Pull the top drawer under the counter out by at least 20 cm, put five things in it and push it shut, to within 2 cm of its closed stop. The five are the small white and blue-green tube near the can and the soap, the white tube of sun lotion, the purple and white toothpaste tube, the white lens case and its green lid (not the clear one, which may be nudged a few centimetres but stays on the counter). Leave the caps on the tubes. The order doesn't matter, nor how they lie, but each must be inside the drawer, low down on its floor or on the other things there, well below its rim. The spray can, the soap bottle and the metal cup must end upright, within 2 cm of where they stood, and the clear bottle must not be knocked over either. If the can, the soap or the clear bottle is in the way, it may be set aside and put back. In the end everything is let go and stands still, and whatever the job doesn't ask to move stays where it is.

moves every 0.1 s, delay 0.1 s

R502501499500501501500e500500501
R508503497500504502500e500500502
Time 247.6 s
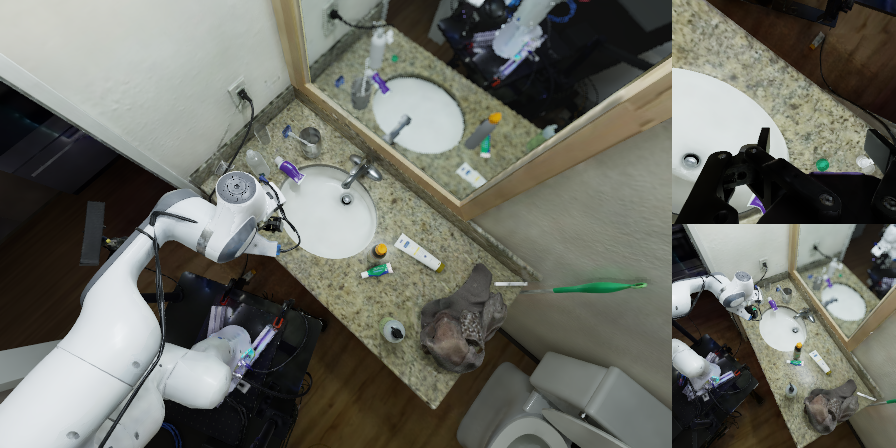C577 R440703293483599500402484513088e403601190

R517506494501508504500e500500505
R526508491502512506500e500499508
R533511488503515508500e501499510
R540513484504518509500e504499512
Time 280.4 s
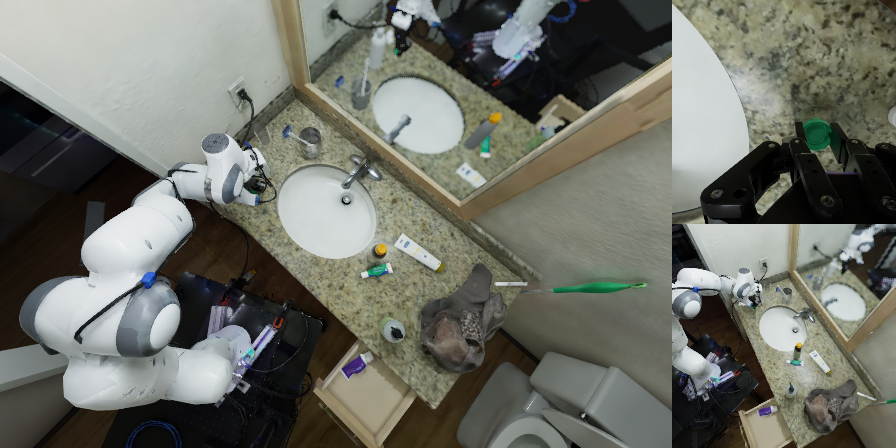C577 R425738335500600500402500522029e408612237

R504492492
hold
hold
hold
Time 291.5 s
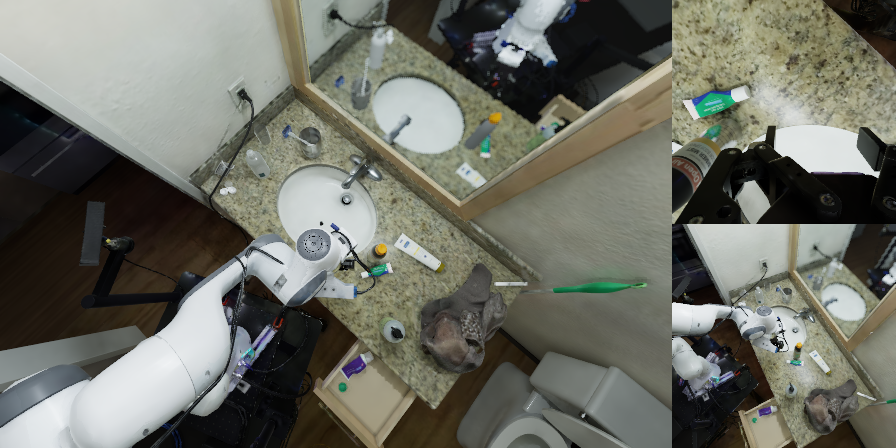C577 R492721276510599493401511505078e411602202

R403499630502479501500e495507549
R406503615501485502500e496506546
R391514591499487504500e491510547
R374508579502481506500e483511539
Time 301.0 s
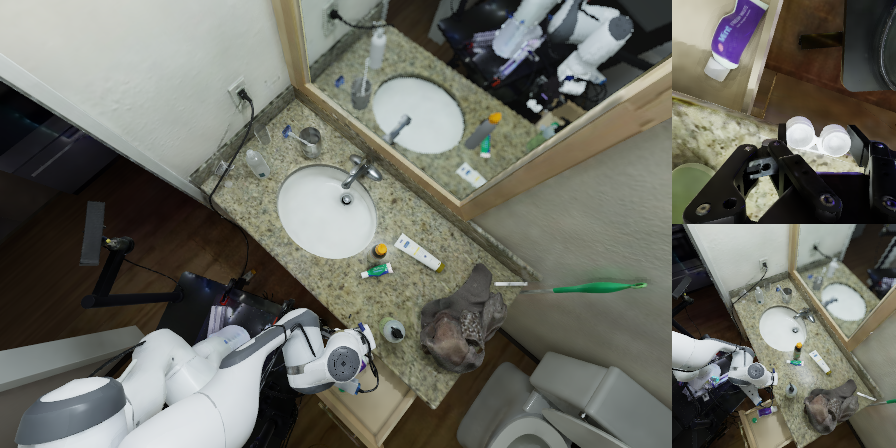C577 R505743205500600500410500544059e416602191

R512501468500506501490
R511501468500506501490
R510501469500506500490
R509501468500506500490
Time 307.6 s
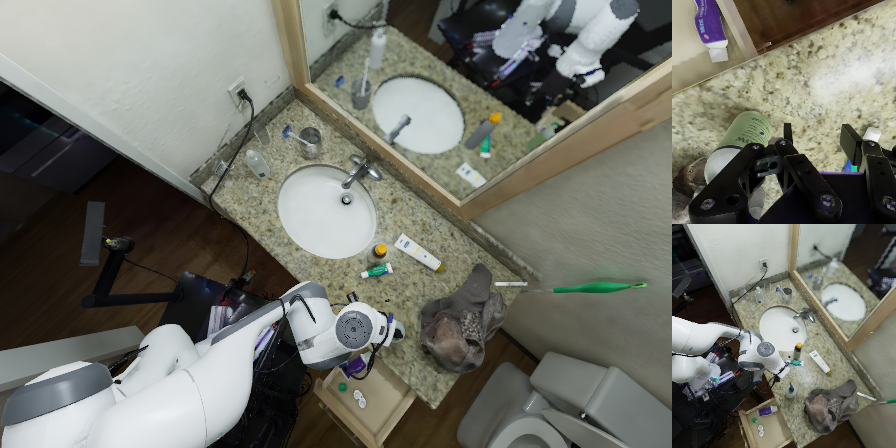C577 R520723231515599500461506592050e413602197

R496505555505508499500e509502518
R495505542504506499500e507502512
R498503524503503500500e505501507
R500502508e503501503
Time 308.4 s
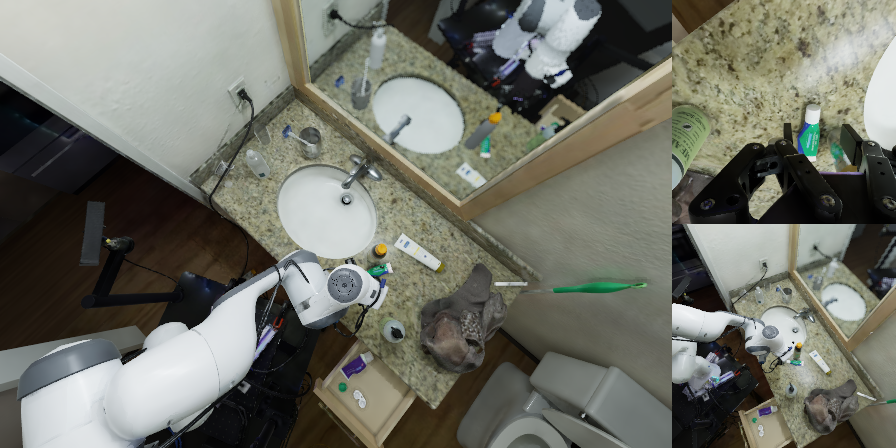C577 R518724253517599505472500596050e416602204

hold
hold
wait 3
R505513505500501500500
R511526509
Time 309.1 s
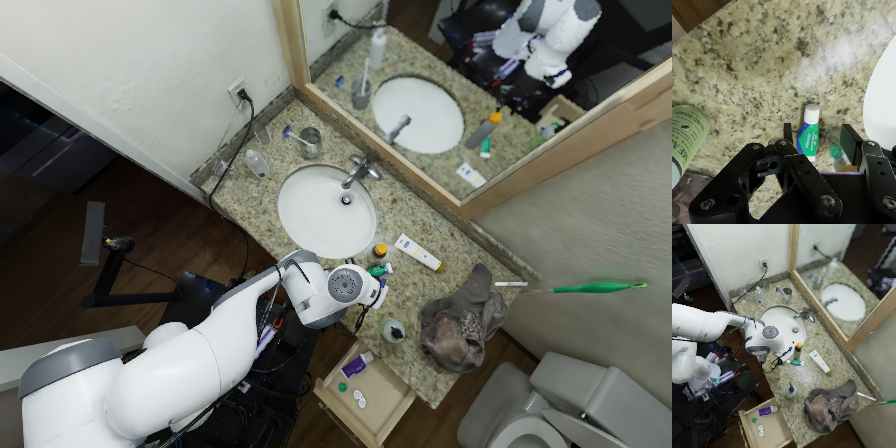C577 R519726254516599505472500596050e418603206

R511527509
R510525507500501500500
R508524506500502500500
R509528507
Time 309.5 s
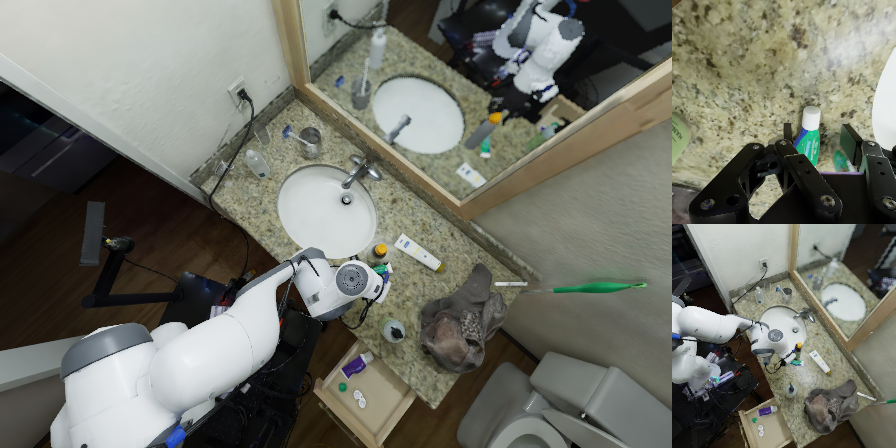C577 R522736257516599505473499596050e427606210

R508526505
R505519502
R503513500
R503510500
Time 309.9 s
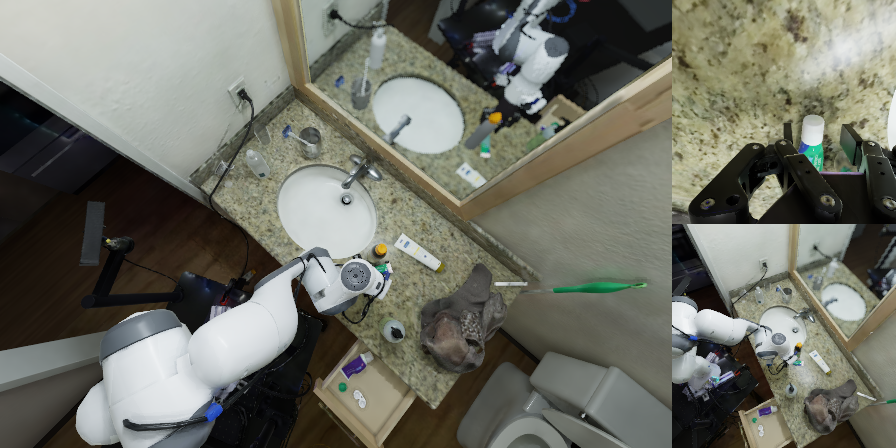C577 R525747259516599505474499596050e435610214

R502505499
R501503499
R501502499499500499460
R501502499499500499460
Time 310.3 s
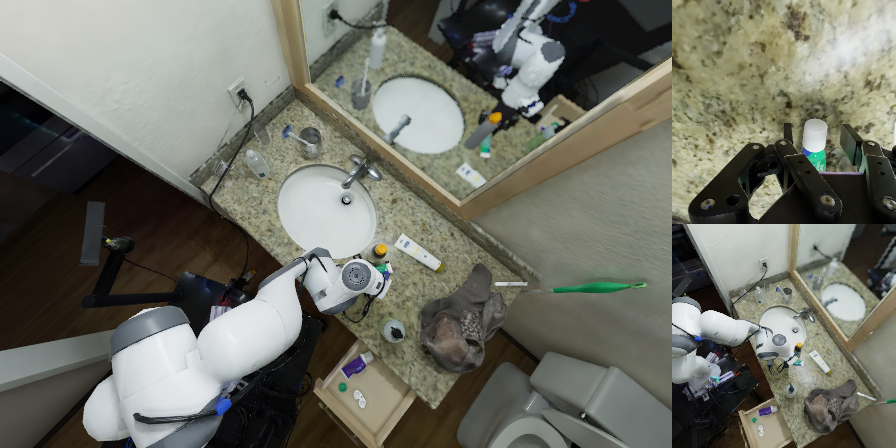C577 R526749259516599505473500596048e436611215

R500500499500501500460
R500500499500501500462
R500499499500500500472
R500499500500500500478
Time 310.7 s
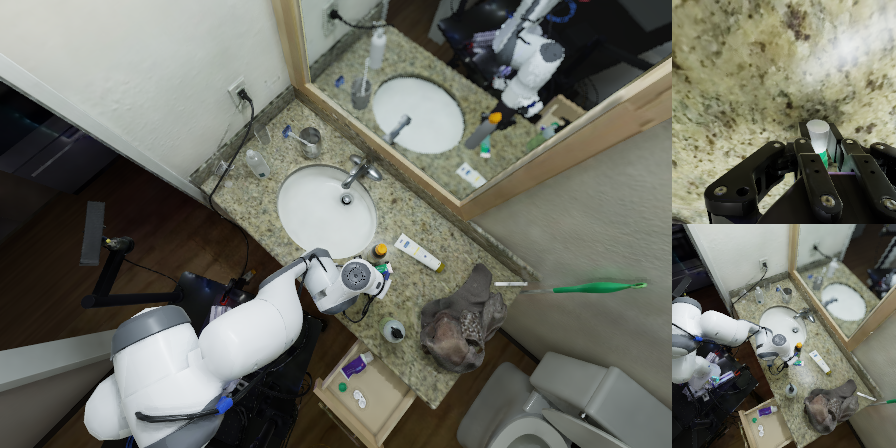C577 R526749259516599505474500597022e436611215

R498487497500500500478
R496475495500500500478
R495463486
R495462480
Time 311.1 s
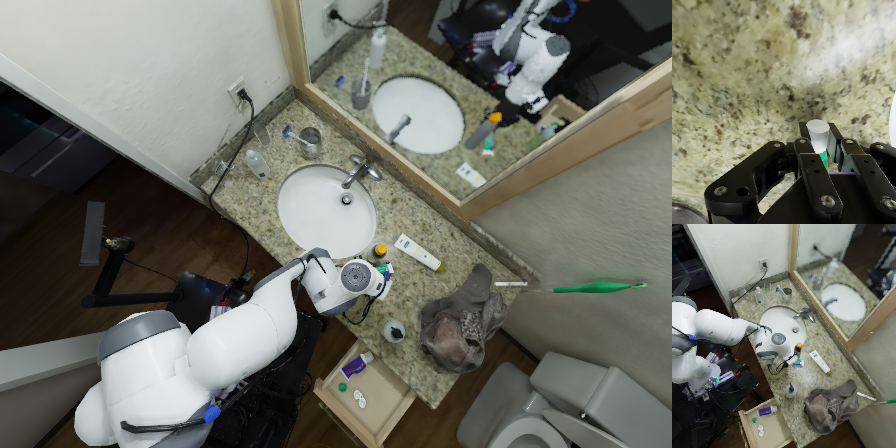C577 R525740257517598505474500597022e432608212

R498477483
R498490491
R499500498
hold
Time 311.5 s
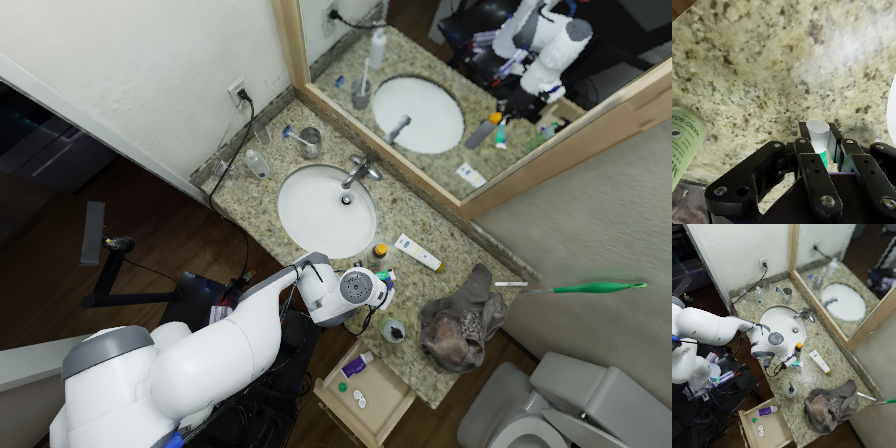C577 R524734252516599505474500597022e425605208

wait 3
R488501490500497500490
R476503481500495500490
R473502480500495499490
R477502480500495499490
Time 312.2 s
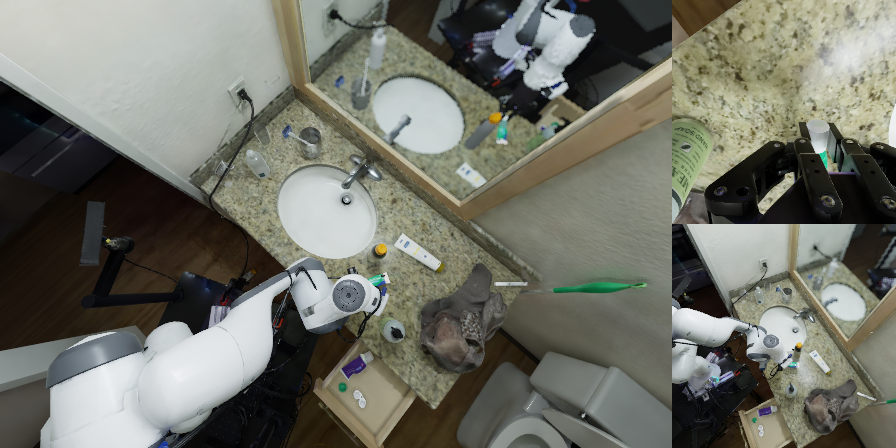C577 R517735246516598506468500595022e420603205

R479503477500494500490
R480504472500494500490
R482502471500494500490
R484503470500494500490
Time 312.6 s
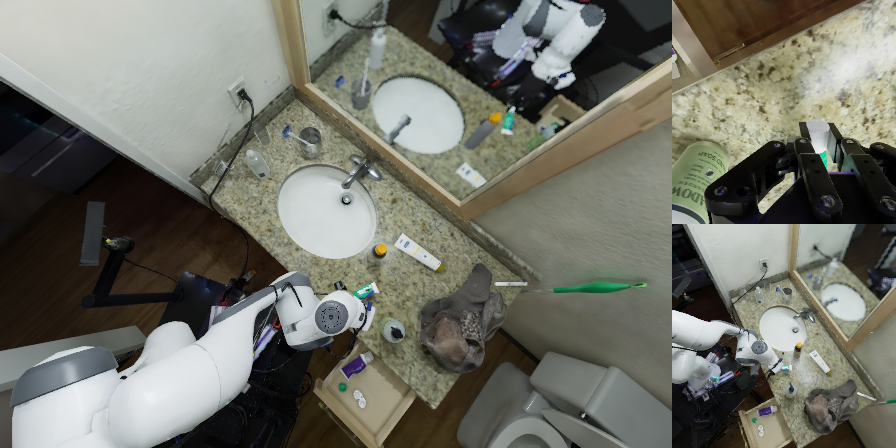C577 R509736236515599506460500592022e412602200

R486503469501494500490
R489504468501494499490
R493503468500494499490
R495503467500494500490
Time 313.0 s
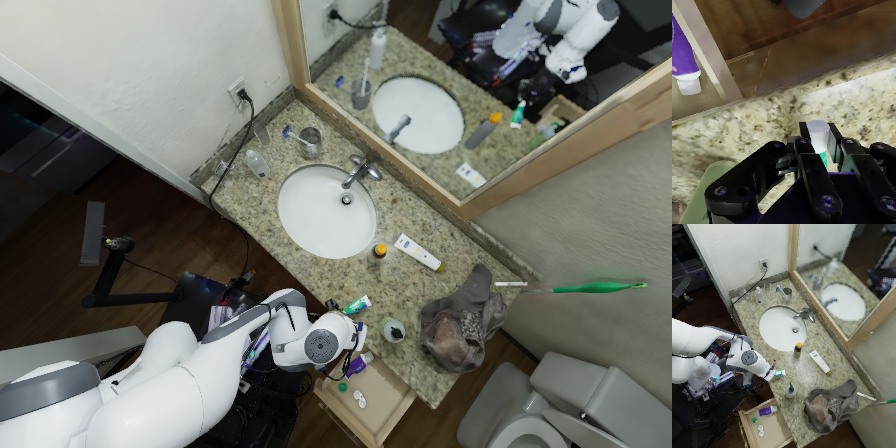C577 R504737224515598508453500588022e407601196

R497503467500494500490
R499503466500494500490
R501503466500494500490
R504502467500495500490
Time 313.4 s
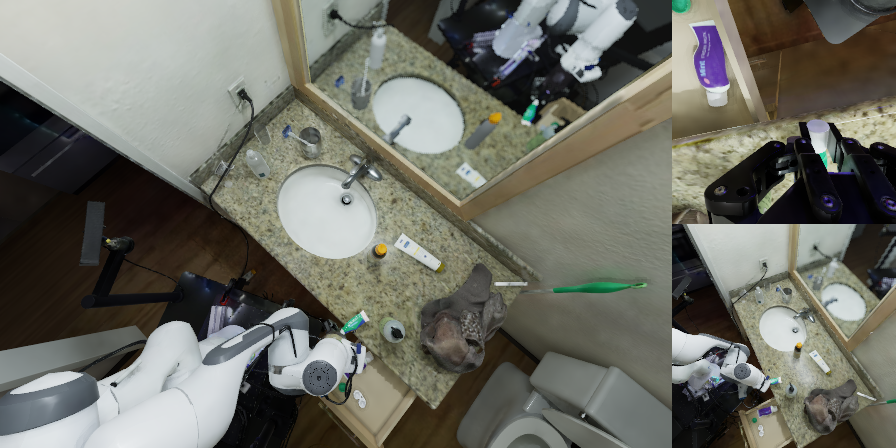C577 R503739207515598510444500583022e406601192

R505502467500495500490
R506503468500495501490
R508504467500495501490
R511503467500495500490
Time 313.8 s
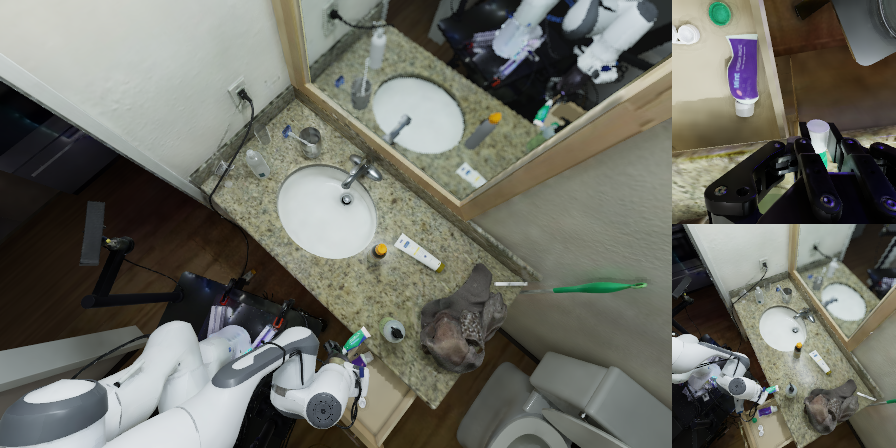C577 R505740195514598511439500579022e408601190

R511503468500496500490
R511503469500496501490
R513503469500495501490
R514503469500496500490
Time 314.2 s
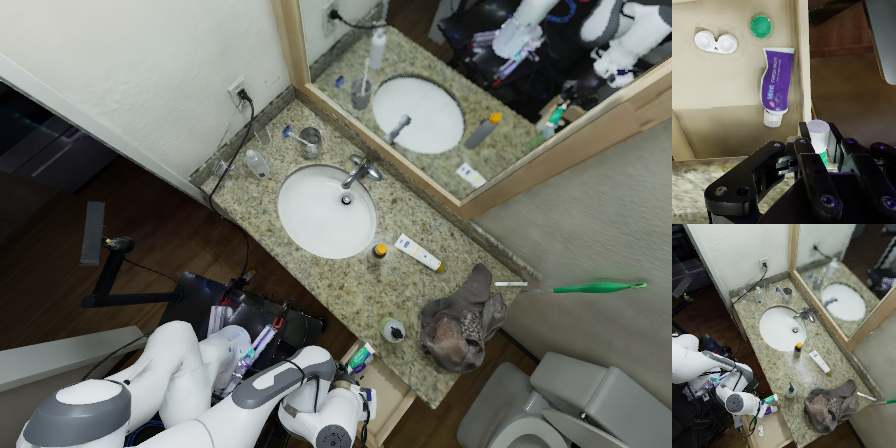C577 R510741179513599511433500574022e415602191

R515507471500495500490
R515510473500494500490
R516512474501494501490
R516518479501497501490
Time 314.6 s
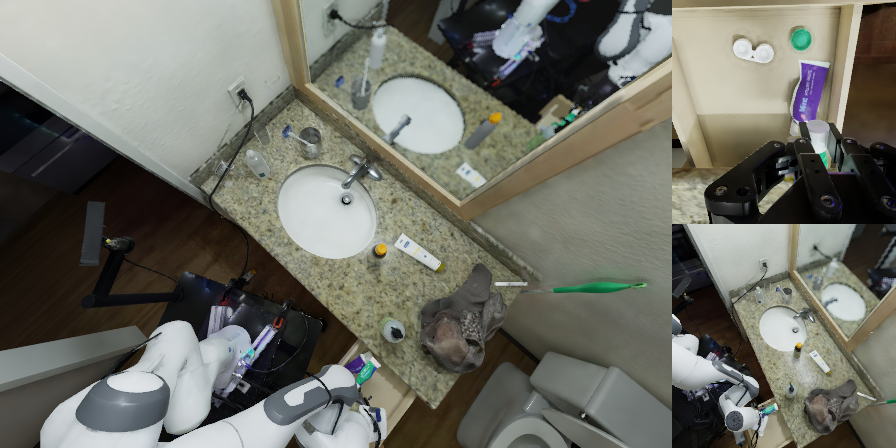C577 R516745167512599512427500568022e427605193

R516524483
R516528486
R516530489
R515530492
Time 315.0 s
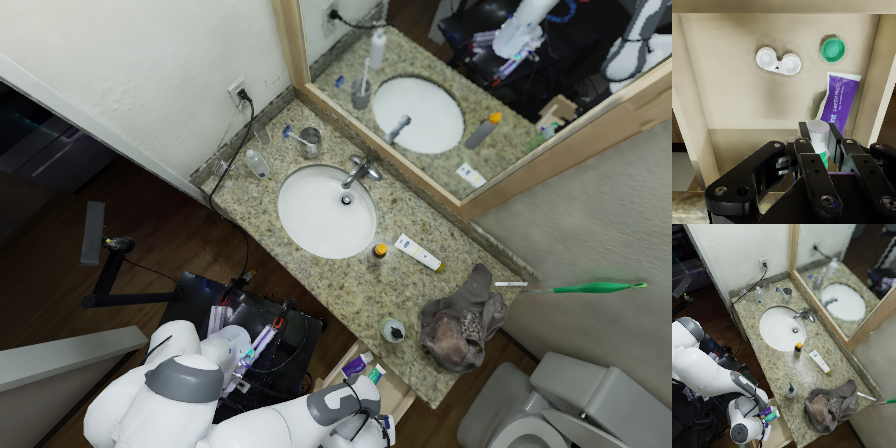C577 R522755161511599513427499568022e442612197

R514532494
R511529496
R508524498
R505519499
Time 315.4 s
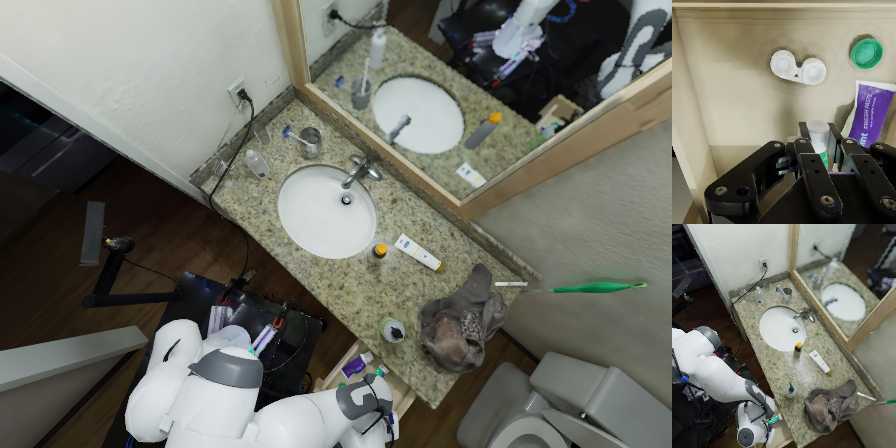C577 R526768159511599513427499568022e454619197

R505516499
R504513499
R502510500
R501508500
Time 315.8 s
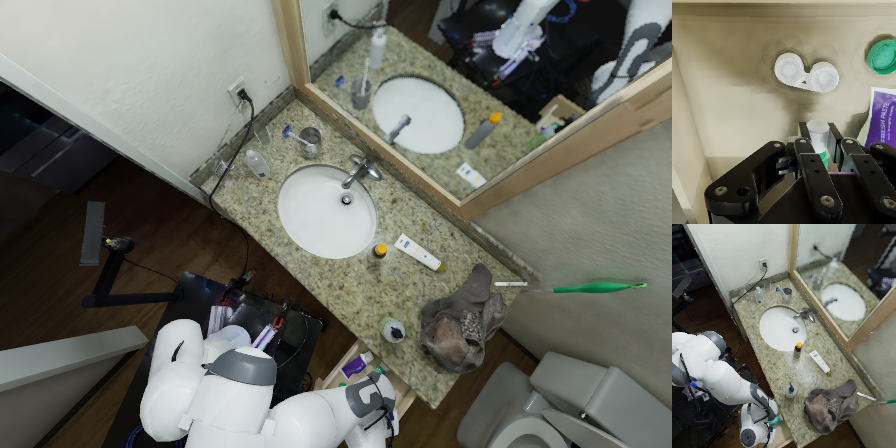C577 R527773158511599513427499568022e458623196

R501508500
R502508500
R501508500
R501508500
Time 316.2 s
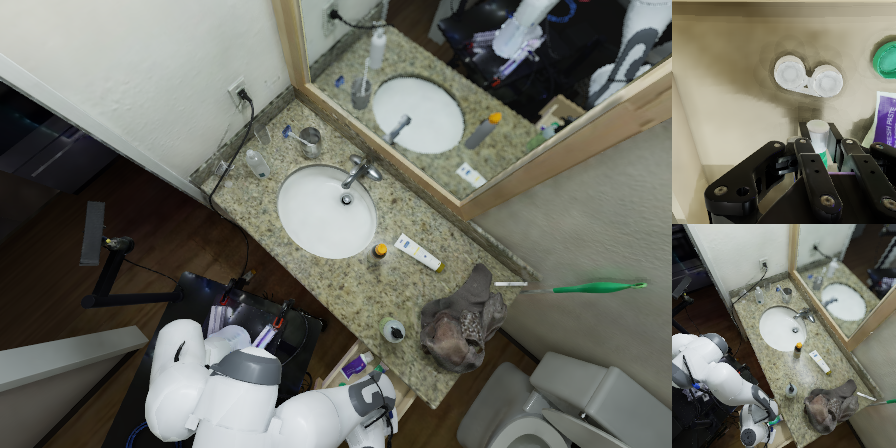C577 R527776158511599513427499568022e460625195

R501505500
R501502500
hold
hold
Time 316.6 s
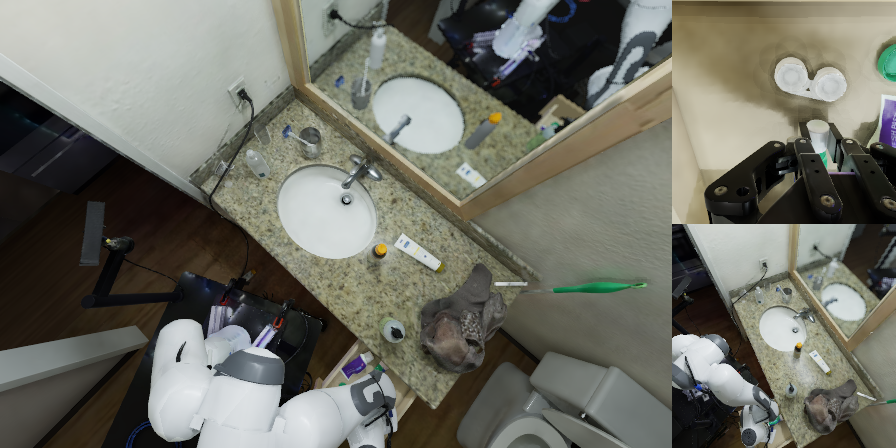C577 R527777158511599513427499568022e461626195

hold
R501501501500500499514
R501501501500500499512
R501486501500500500512
R501471501500500501505
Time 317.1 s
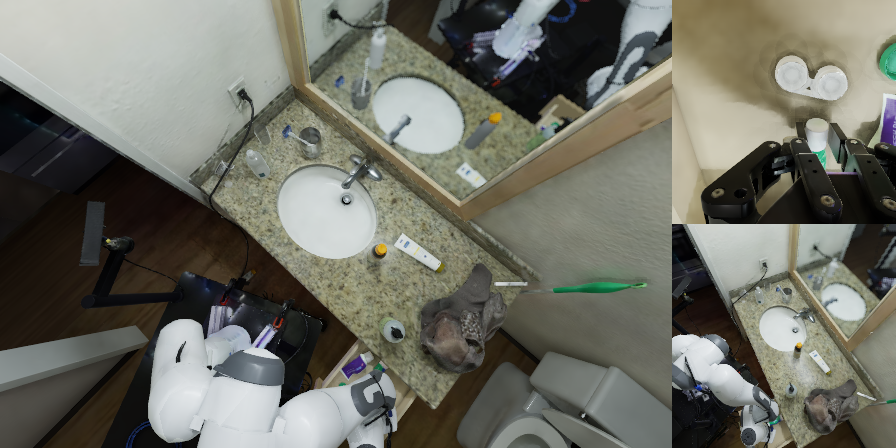C577 R528776158512598513427500568034e459624196

R512455507
R521452512
R528454515498497502506
R528456513497494502506
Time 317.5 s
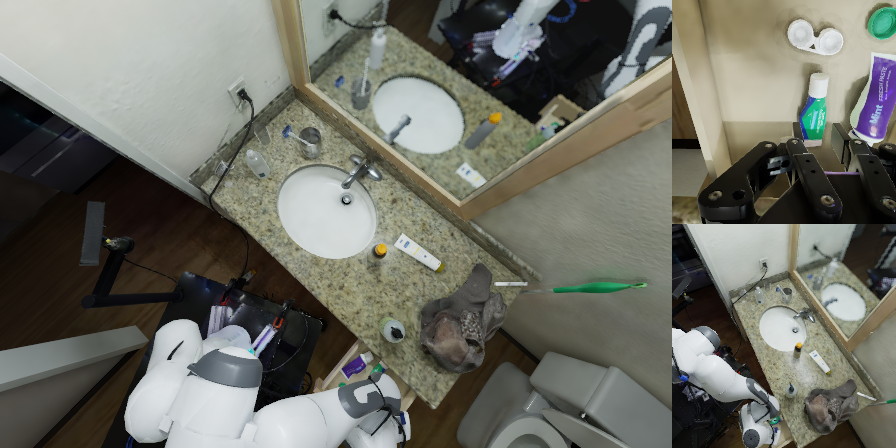C577 R537756163512598513425501566034e451617198

R527455512496493503513
R527454512496493504508
R527454513496493504516
R529455512496492503511
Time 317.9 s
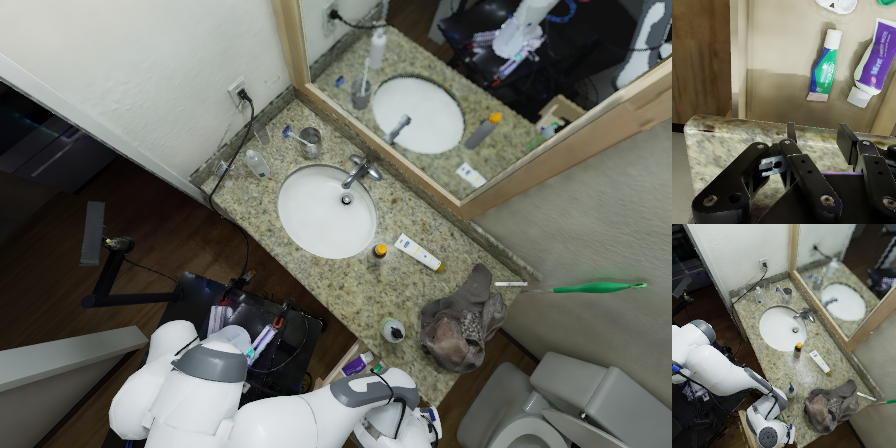C577 R549736169508599509418501557048e447615200

R528455511496492503517
R528455512496492504511
R527458512496492504517
R526462510496493504509
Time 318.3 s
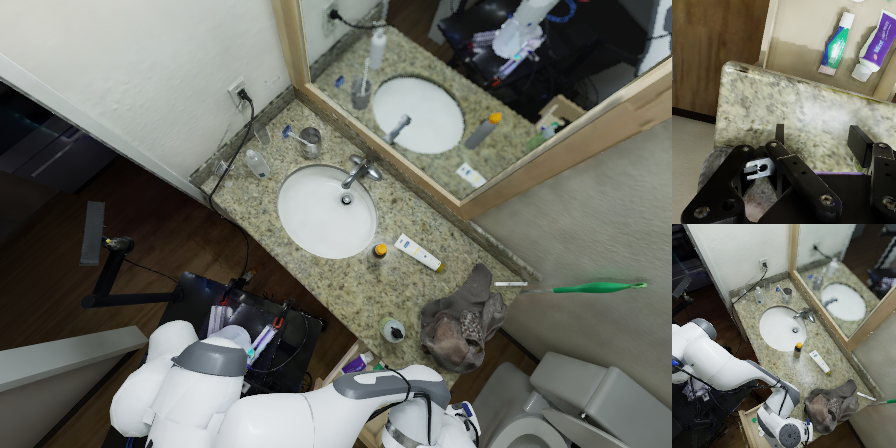C577 R561717174503600504411501545065e448615202

R516477505497496503509
R508489502
R502499499
R501500499
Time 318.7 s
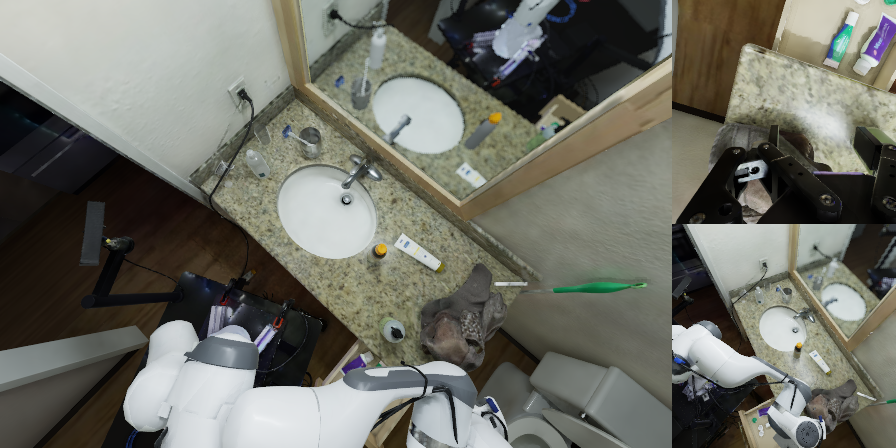C577 R566710176501600502409500542073e451618203

hold
hold
hold
hold
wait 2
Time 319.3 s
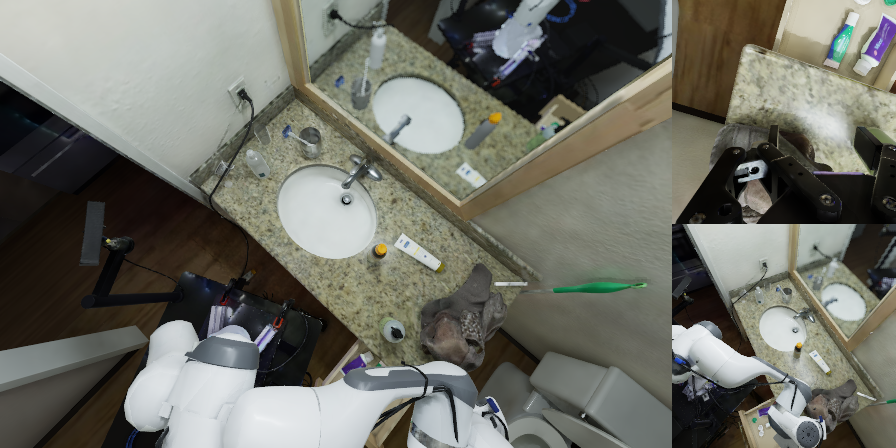C577 R566710176501600502409500542073e452618203

hold
R504499507499496500500e501501502
R514497527498487499500e506505508
R526494555498476499500e512512515
R532493580497468499500e518519522
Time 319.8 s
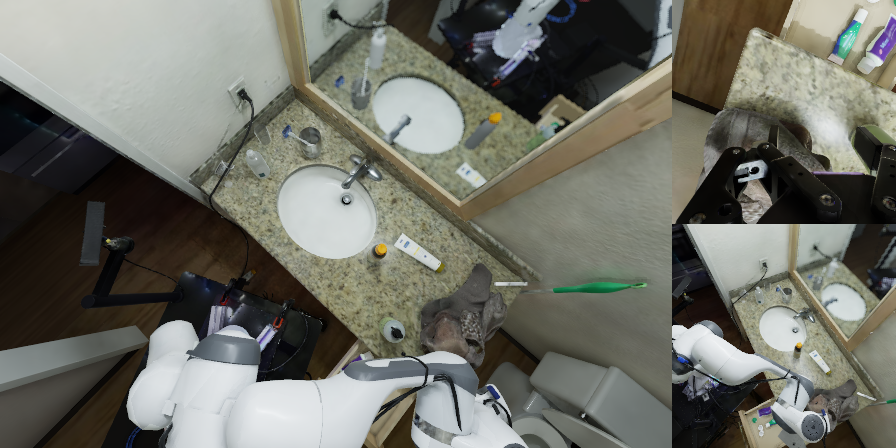C577 R572709188502600500403502523073e454621206

R532492597497462500500e521524526
R527492609498458500500e520527529
R518493614499456499500e519530530
R508494611499457499500e514529530
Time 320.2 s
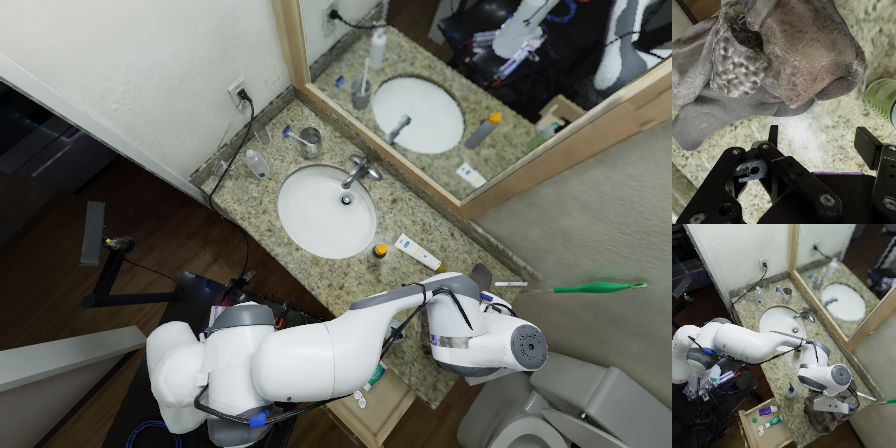C577 R583706235504600499409503460073e461631218

R498495601500462499500e511528527
R493495584501468500500e509526523
R492496561501476500500e506520517
R495497535500486500500e504512510
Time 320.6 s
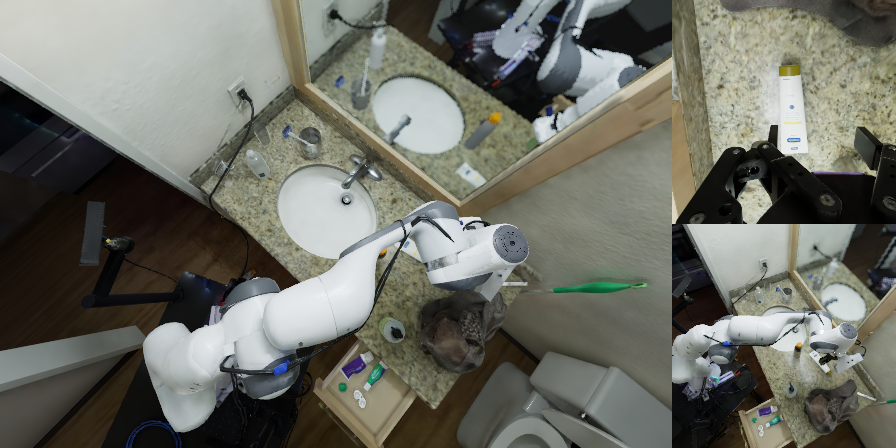C577 R580704272504600502439504421073e465640227

R499499511500495499500e501504503
hold
hold
R499499502
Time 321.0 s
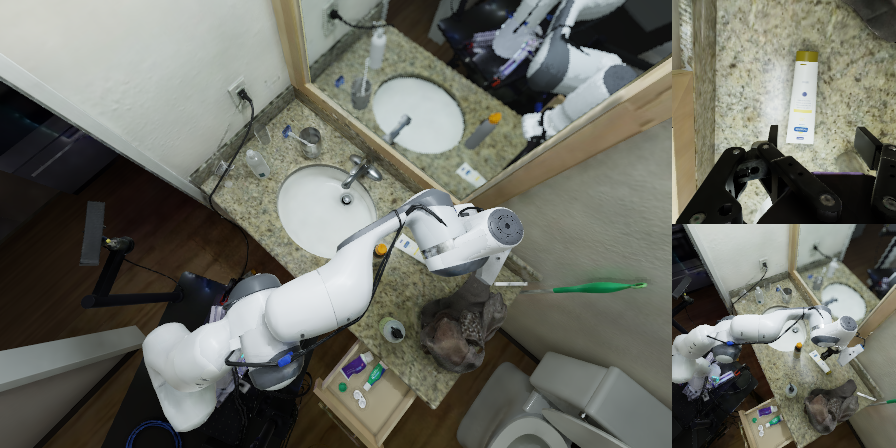C577 R580704275505600502442504419073e465642229

R499500502
hold
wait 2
R500514500500500501500
R501529500499501502500
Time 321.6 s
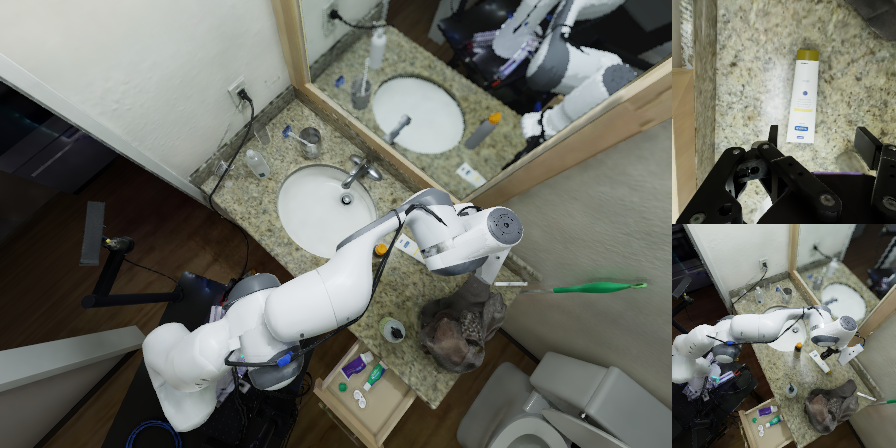C577 R580705275504600502442504419073e466643229

R503532500
R503530500500501501500
R500528499500501502500
R501530499
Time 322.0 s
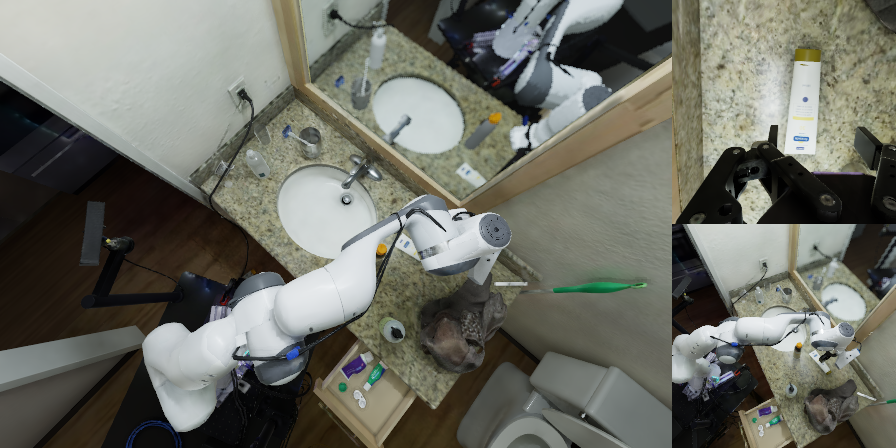C577 R580719274501600501441501419073e467646230

R503534501499501501500
R501533501
R501530501
R501531501
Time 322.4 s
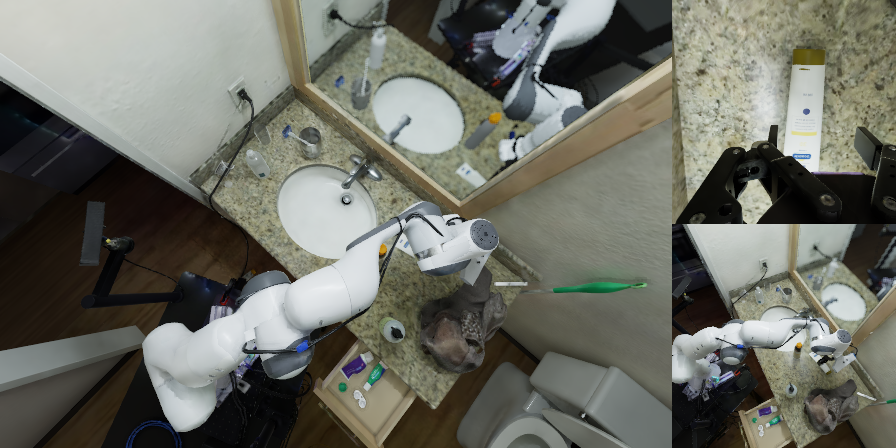C577 R581734274500600500440500420073e469651231

R500533501
R501530501
R501523501
R500516502
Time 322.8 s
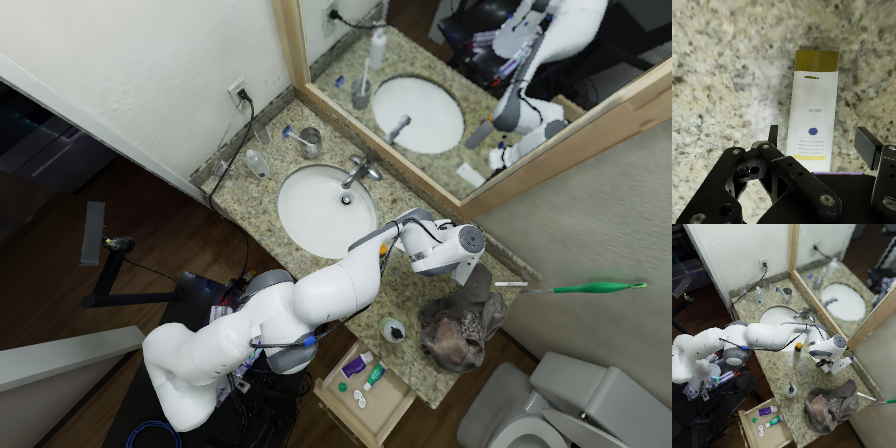C577 R581746274500600500440500420073e470655232

R500510501
R501507501
R500502501500500500460
R500500501500500500460
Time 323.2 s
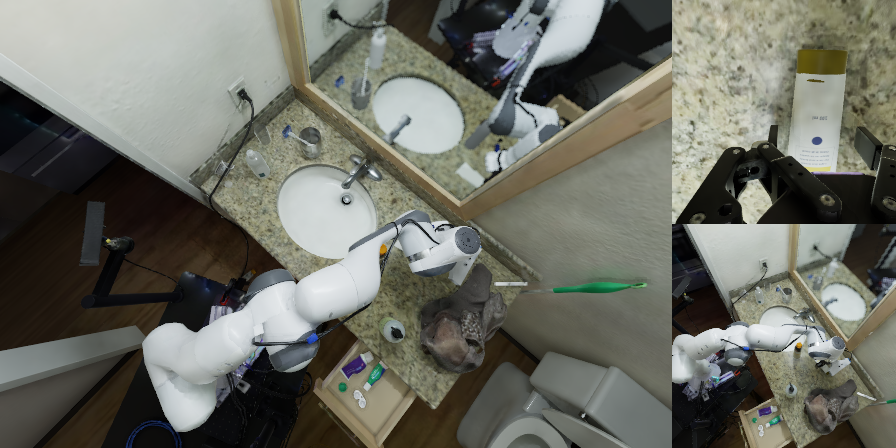C577 R581749274500600500440500420072e471656232

R500501501500500500460
R500501501500500500460
R500501501500500500460
R500500501500500500460
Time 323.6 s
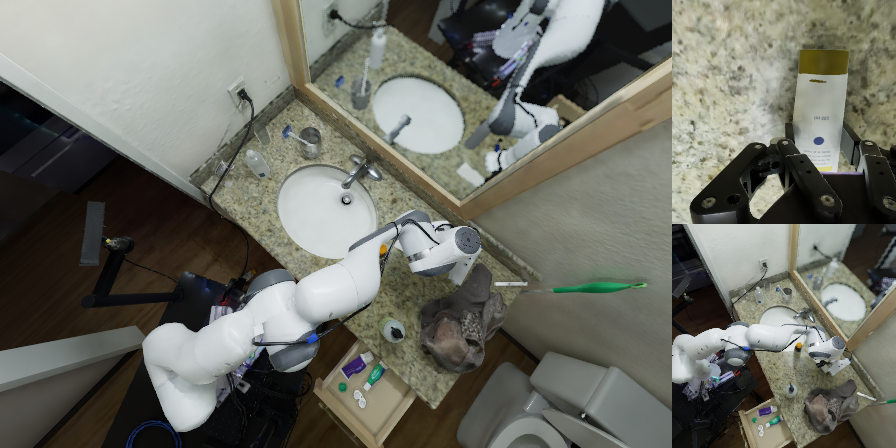C577 R581749274500600500440500420047e471656232

R500487500500500500460
R500473499500500500460
R497454494
R496447490
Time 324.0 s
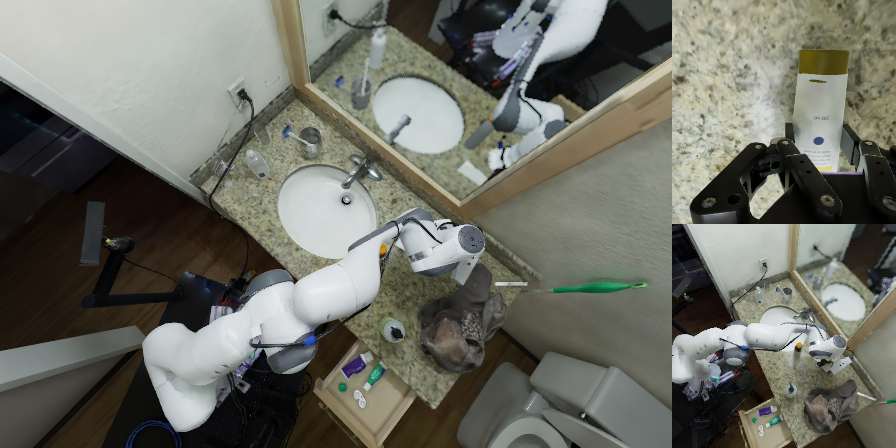C577 R581739274500600500440500420047e469651231

R494448485
R493451481
R491453476
R490454474
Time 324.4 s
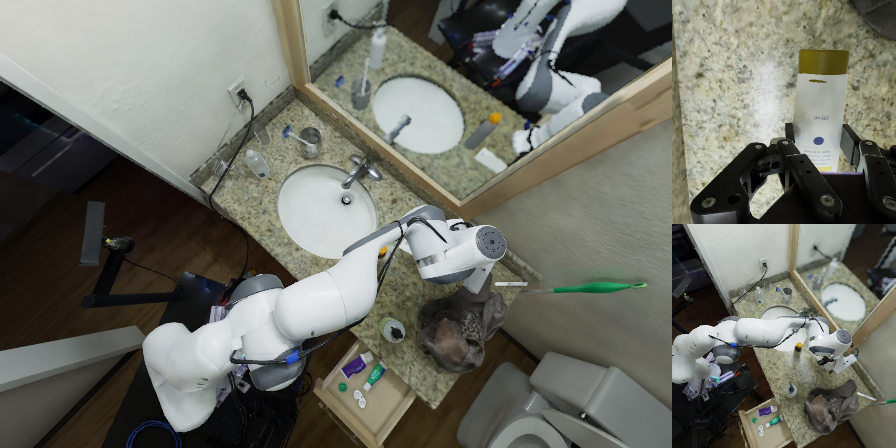C577 R578717266500600500440500420047e464640227

R490460473
R490465473
R493480482
R496490491
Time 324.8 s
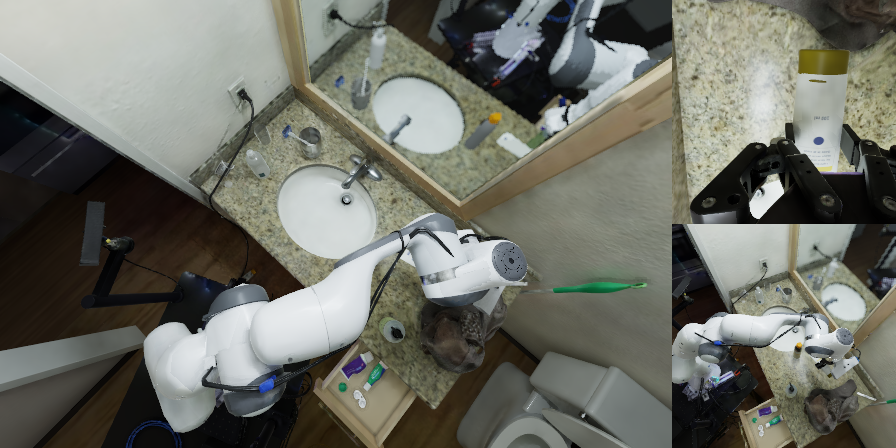C577 R575702256500600500440500420047e460631223

R499499498
hold
hold
hold
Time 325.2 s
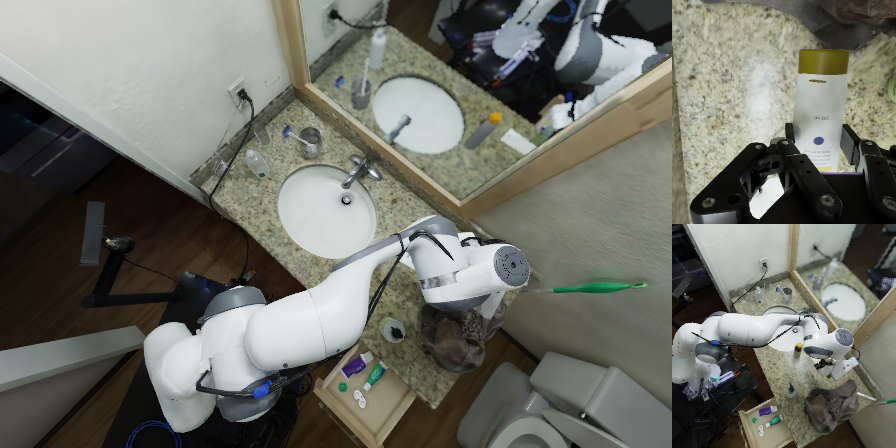C577 R574702256500600500440500420047e458628222

R497496488500507500490
R493493476500513500490
R489492469500515500490
R488493470500516500490
R488495470500516500490
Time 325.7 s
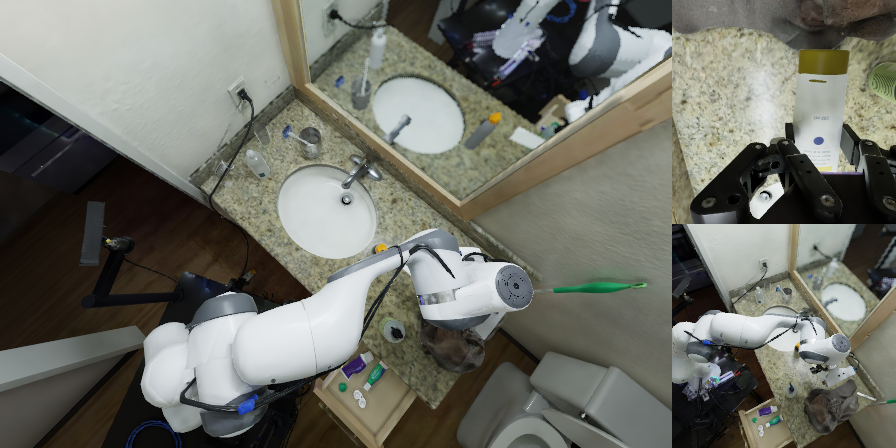C577 R571698244500600500424500435047e454623218

R488495469500515500490
R487495469500515500490
R488496470500515500490
R488498470500515499490
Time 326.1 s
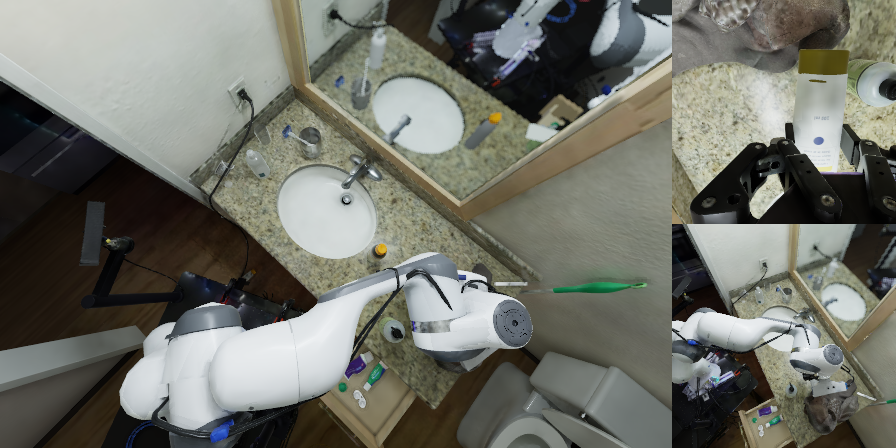C577 R566696230499600500411499455047e448617214

R488498470500514499490
R486498469500514500490
R487498469500514500490
R487499469500513500490
